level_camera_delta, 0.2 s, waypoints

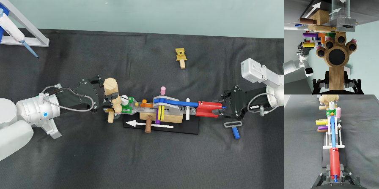R 202 852 389, -82 57 5, 9 5 99, 20. L -82 781 402, 87 27 41, -43 -1 90, 31. Camera 955, 0 89 45, 100 0 0

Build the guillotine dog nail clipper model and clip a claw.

R500497500500500497495 L500500500500500500487
